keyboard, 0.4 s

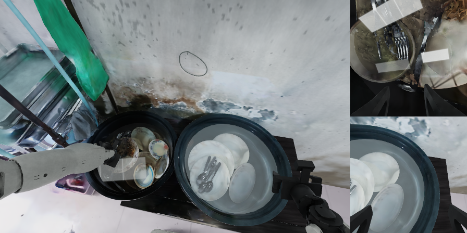R 403 624 184, 21 62 76, 98 -17 -13, 89. L -347 908 344, -17 97 16, 93 22 -31, 41. Base. Head 8 55. Camera 1722, 0 82 58, 100 0 0

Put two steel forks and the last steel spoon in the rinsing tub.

L> a17 r2 w83 i7 q8 l8
